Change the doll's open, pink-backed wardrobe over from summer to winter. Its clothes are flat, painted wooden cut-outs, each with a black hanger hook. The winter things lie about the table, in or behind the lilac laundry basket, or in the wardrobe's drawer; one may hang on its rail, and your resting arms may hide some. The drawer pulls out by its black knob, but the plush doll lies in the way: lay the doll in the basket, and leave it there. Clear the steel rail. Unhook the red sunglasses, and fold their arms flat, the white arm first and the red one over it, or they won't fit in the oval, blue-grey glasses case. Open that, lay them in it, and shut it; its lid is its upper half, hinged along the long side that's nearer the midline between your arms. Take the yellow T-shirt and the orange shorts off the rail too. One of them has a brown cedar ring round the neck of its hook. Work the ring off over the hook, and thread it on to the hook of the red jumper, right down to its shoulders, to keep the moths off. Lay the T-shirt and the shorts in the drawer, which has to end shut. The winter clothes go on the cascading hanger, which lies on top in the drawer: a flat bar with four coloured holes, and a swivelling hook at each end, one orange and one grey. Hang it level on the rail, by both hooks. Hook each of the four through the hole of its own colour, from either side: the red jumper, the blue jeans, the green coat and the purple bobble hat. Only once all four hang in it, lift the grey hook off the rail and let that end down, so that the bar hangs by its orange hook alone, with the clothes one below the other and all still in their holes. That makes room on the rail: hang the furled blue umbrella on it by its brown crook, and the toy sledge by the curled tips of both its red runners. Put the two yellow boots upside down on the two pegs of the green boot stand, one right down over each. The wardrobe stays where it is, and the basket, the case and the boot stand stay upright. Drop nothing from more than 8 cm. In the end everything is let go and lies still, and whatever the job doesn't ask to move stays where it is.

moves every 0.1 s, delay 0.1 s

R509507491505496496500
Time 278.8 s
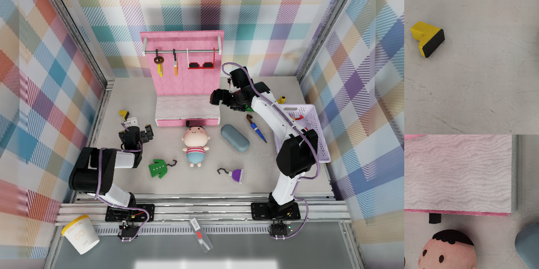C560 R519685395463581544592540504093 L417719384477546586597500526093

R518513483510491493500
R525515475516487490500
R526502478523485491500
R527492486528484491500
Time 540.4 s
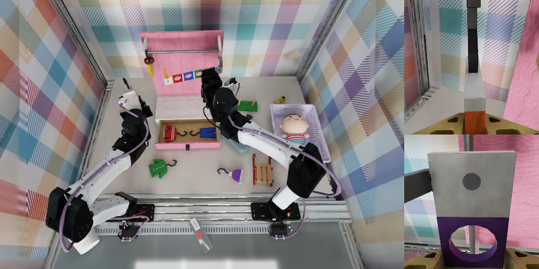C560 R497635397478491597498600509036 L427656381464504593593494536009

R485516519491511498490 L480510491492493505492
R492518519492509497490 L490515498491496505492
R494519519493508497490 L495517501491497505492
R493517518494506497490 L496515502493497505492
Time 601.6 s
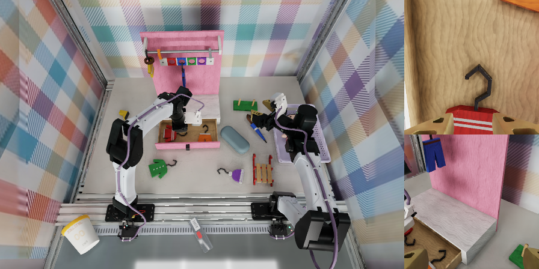C560 R549660373437518576577500564062 L473716384509598517506516402025

L493511492495503505500
L493509491495503505500
L494507491495503504500
L494504491496502504500
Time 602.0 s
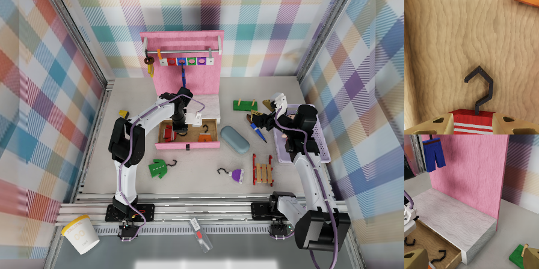C560 R549660373437518576577500564062 L473719384508599515504515401025

L494502491496502503500
L494501491496501503500
L494501491496501503500
L494502491496501503500
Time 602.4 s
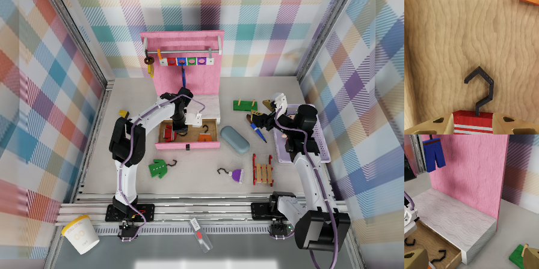C560 R549660373437518576577500564062 L473719384508599515504515401025

L494502490496501503500
L493503490496501503500
L494503490496501503500
L493503490496501503500
L494503490496501503500
L494503490496501503500
L494503490496501503500
L493503490496501503500
L493502490496501503500
L494503490496501503500
L494502491496501503500
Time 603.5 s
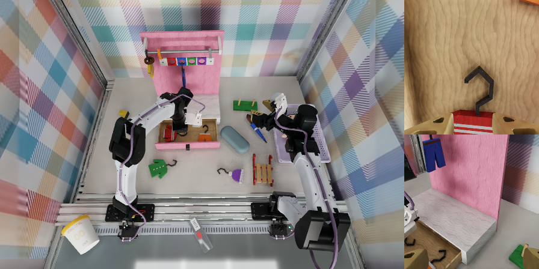C560 R549660373437518576577500564062 L473719384507599515503515401025

L495502491497501503500
L495502492497501503500
L495502492497501503500
L495502492497501502500
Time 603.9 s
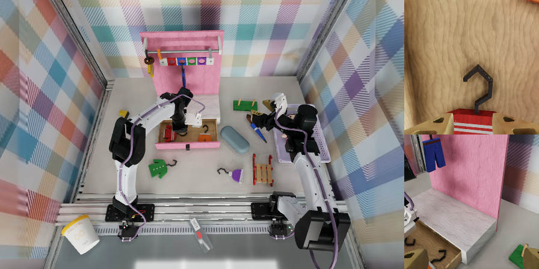C560 R549660373437518576577500564062 L473719384507599515503515401025

L495502492497501502500
L495502492497501502500
L495502492497501502500
L495502492497501502500
L495502492497501502500
L496502492497500502500
L496502493497500502500
L497502495
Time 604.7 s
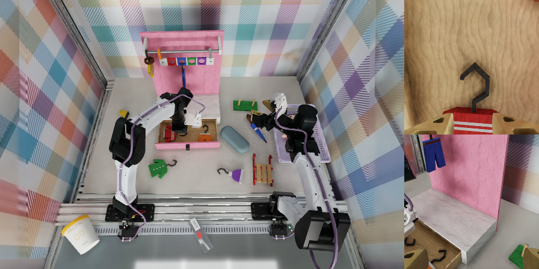C560 R549660373437518576577500564062 L472719383506599513502513401025

L497501496
L498501497
L498501498
L499501498
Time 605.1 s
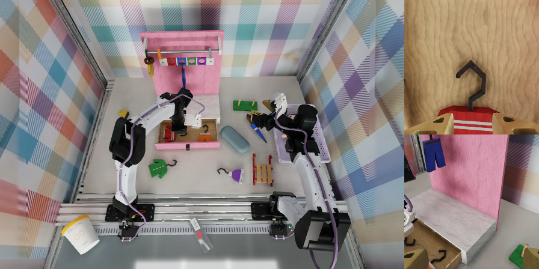C560 R549660373437518576577500564062 L472719382505599512502512401025

L498511497497500502500
L498519496495500503500
L497523495495500503500
L498523496495500503500
L498519497496500502500
L499515498497500502500
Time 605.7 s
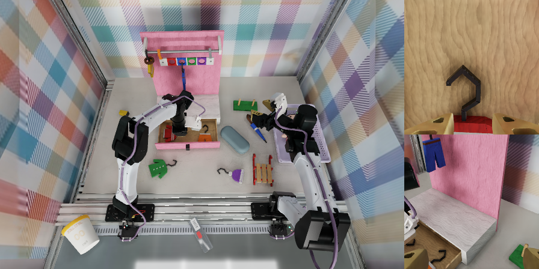C560 R549660373437518576577500564062 L471725381503600508502508400025

L499514498497500502500
L500513498497500502500
L499513499
L500513500498500501500
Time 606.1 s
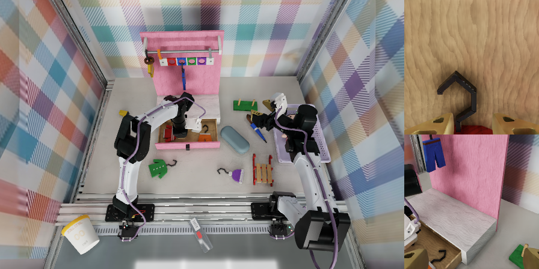C560 R549660373437518576577500564062 L471728381501600505502505400025

L500512501498500501500
L500512501498500501500
L501510501
L501506502
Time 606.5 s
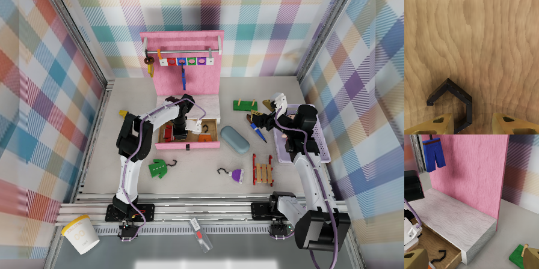C560 R549660373437518576577500564062 L471731380500600502502502400025

L502503503
L502502503
L502502503
L502502503
L502502503
L502502503
L502501503
L502500503
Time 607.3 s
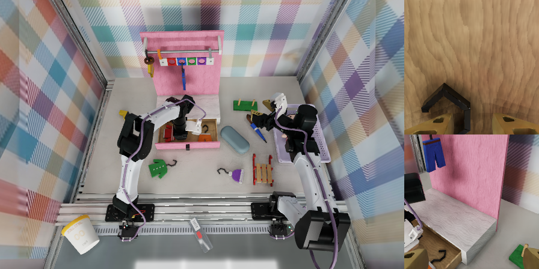C560 R549660373437518576577500564062 L470732380499600501502501400025

L502499503
L501499502
hold
hold
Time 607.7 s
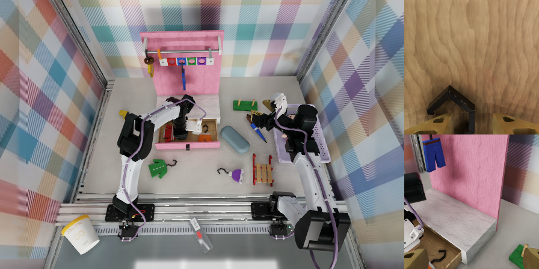C560 R549660373437518576577500564062 L471732381500600502502502400025

hold
L500501500
L500503500499500501500
L500503500
L500503499
L499501499499499501476
L499500499499499500476
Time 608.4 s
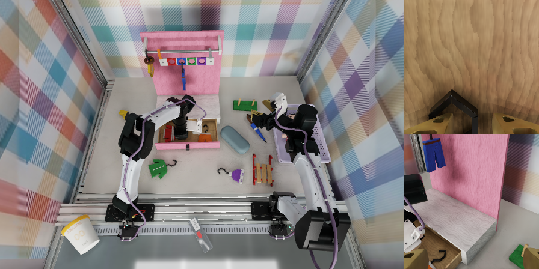C560 R549660373437518576577500564062 L471733381500600502502502400017

L499500499499499500491
L499500498
L499500498
L499500498
L499500498
L500500497
L500500497
L500500498
L499500498
L499500498
L499500497
L500500497
L500500497
L499500498
L499500498
L499500498
L500500497
L500500497
L500500497
L499500498
L499500498
L499500498
L500500497
L500500497
L500500498
L499500498
L499500498
L499500498
L500500497
L503488499
L505475500
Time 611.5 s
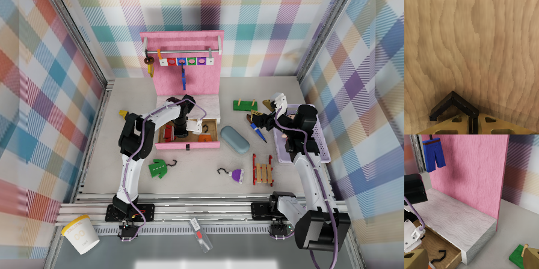C560 R549660373437518576577500564062 L471733381500600502502502400005

L505453500
L503440496
L491439482497494502496
L480442470497488502496
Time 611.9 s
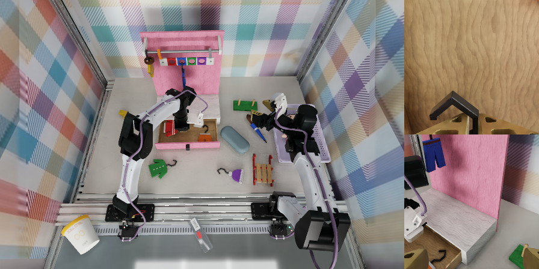C560 R549660373437518576577500564062 L473720384501600502502502400005

L471448466501481502496
L463452464504477501496
L469467470503481501496
L464483476502479501496
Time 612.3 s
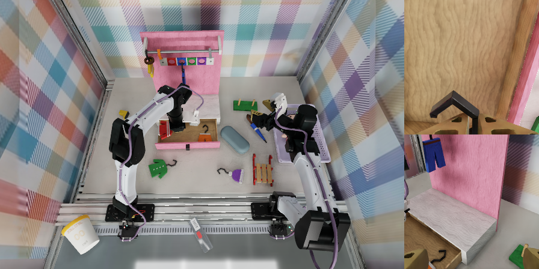C560 R549660373437518576577500564062 L466708374501600503517503402005

L460493481503477500496
L464495484503481500496
L464491492507481497496
L464490499510481495496
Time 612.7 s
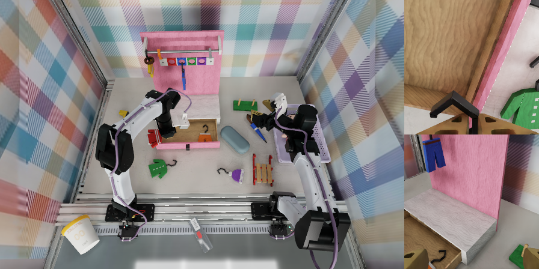C560 R549660373437518576577500564062 L456709368499600501535501406005

L466494498509482495496
L464495498509481494496
L465497499510481493496
L469497498509483493496
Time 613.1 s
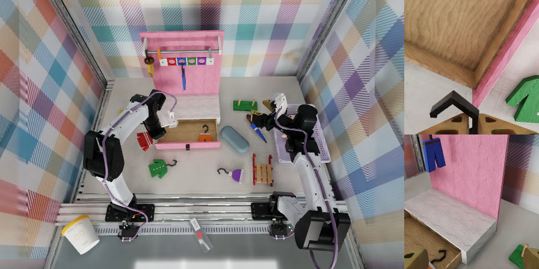C560 R549660373437518576577500564062 L444710367500600504549503413005

L468499503509482493496
L469502507509482494496
L473504507508484494496
L474508513507483496496
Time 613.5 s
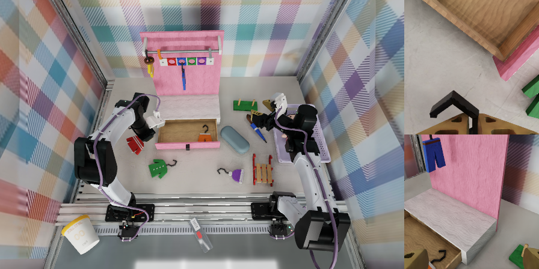C560 R549660373437518576577500564062 L431713367503600508566504425005

L477509518506483498496
L477512521506483499496
L485511516504488499496
L487512515503489500496
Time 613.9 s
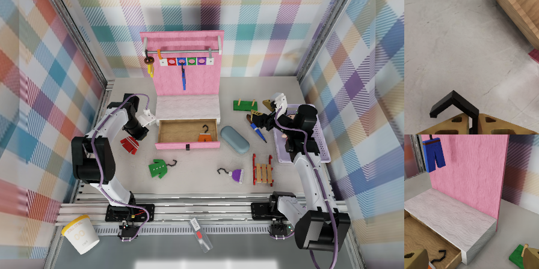C560 R549660373437518576577500564062 L425716370503599511575505434005

L489510515503490500496
L487511516502490501496
L486509516502490501496
L488504517504491502496
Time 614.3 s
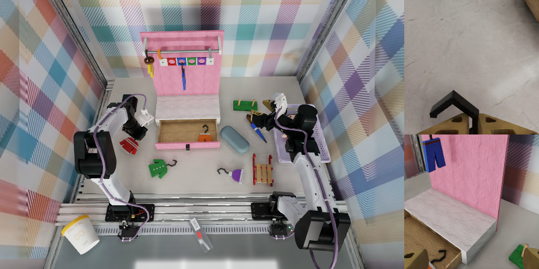C560 R549660373437518576577500564062 L422721372502600509580504440005

L489500517505492502496
L489499516505493502496
L489500515504493502496
L488501514504493502496
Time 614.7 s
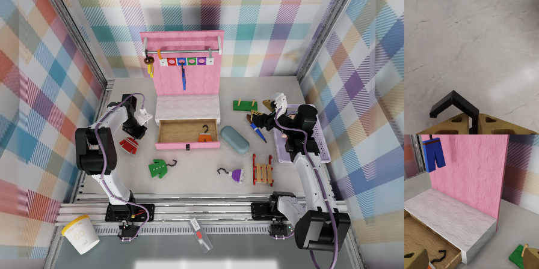C560 R549660373437518576577500564062 L420723375501600509583504444005

L489500514504493502496
L491498512504495502496
L493496511504496502496
L494495509504496502496
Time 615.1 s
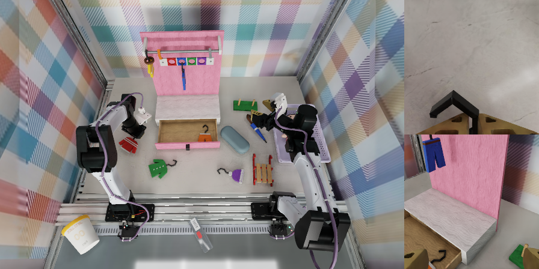C560 R549660373437518576577500564062 L419724376501600509584504447005

L494495508504496502496
L494496508504497502496
L494496508504497502496
L494496507504497502496
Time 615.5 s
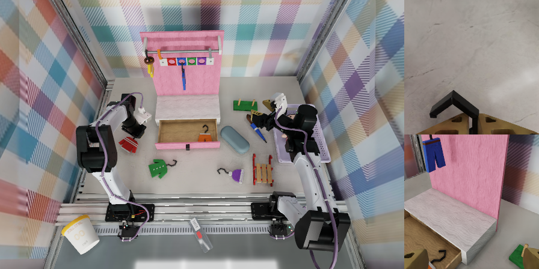C560 R549660373437518576577500564062 L419724377500600509585505448005

L494496507503497502496
L494496507503497502496
L495496507503497502496
L495496507504497502496
L495496507504497502496
L495496507504497502496
L495496506503497502496
L495496506503497502496
L495496506503497501496
L495496507504497501496
L495496507504497502496
L495496507504497502496
L495496506503497502496
L495496506503497502496
L495496506503497502496
L495496507503498501496
L495496507504498501496
L495496507504497502496
L495496507504497502496
L495496506503497502496
L495496506503498502496
L495496506503498502496
L495496507503498502496
L494504504498496505496
L494512502494495508496
L494512500493495508496
L495512497493496506496
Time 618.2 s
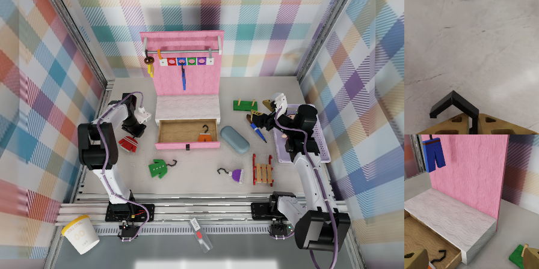C560 R549660373437518576577500564062 L417728378496600505586506450005

L497509496494497504496
L498507498496497503496
L498507498496498503496
L498507498496498502496
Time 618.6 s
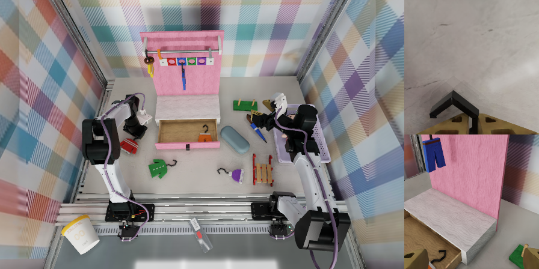C560 R549660373437518576577500564062 L417731378495600501587505450005

L499505499497498502496
L499505498497498502496
L499505498497499502496
L499505498497499502496
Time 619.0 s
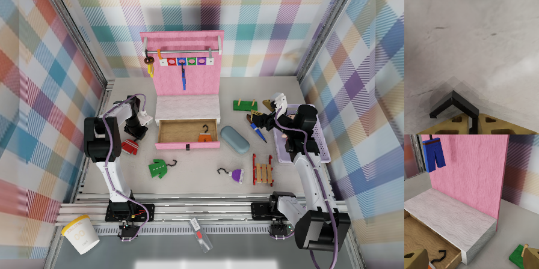C560 R549660373437518576577500564062 L417733378495600498587504451005

L499504498497499502496
L498504498
L498503498
L498503497
